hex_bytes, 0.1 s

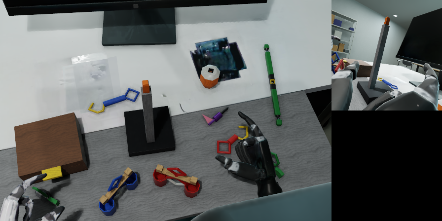R 141 720 324, -87 -37 32, 42 -24 87, 95, tips 3 63 175, 4 179 178, -7 91 119, -27 92 121, -46 95 119. L -230 713 197, 88 -1 47, -44 -41 80, 63, tips 13 89 166, 15 174 169, 22 103 108, 41 105 108, 58 110 104. Camera 868, 0 88 48, 100 0 0

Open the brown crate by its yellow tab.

8008008008008008000008008008008008008008008008008008008008008008008498058238B39238AE563800800800800800800800800800800800800800800800
